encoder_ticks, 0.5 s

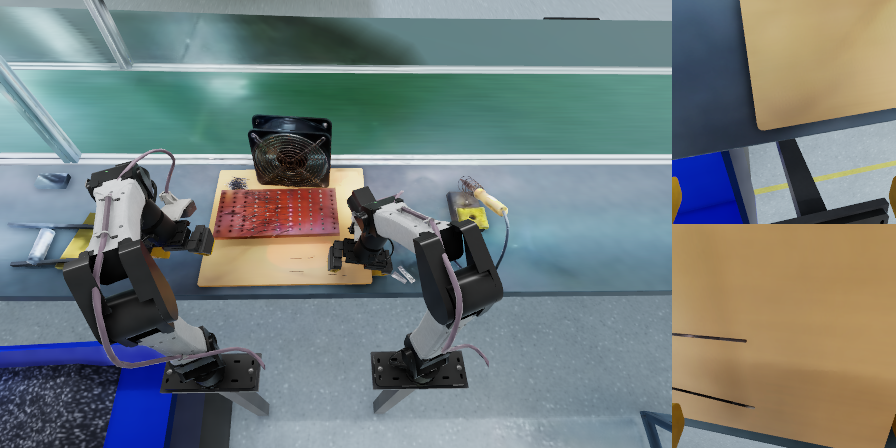R joints 21 93 53 -48 -13 22, 234 -96 27, -6 22 -97, -1 -97 -22, 94. L joints 22 88 71 -78 11 26, 234 293 126, -2 -21 -98, -6 -98 21, 94. Camera -160 -25 872, 53 -3 -85, -2 -100 2
2292,3109,2647,1502,1902,2295,94,2300,3049,2855,1155,2174,2347,94

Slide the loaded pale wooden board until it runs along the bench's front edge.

2331,3089,2645,1504,1810,2338,94,2300,3049,2855,1155,2174,2347,94
